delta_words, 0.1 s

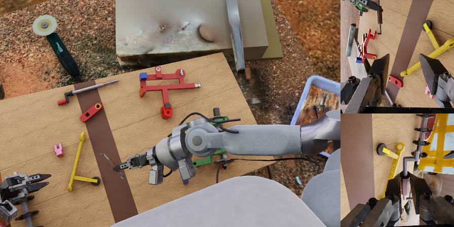R -163 979 151, -86 47 -19, -40 -87 -29, 13. L -360 930 109, 74 58 34, -42 79 -44, 39. Camera 1213, 0 95 32, 100 0 0

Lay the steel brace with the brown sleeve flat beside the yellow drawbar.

R left 8 down 16 near 22 tipaway 14 ccw 9 tipright 6 close 13 L left 56 down 21 near 32 tipaway 2 cw 3 tipleft 5 open 15
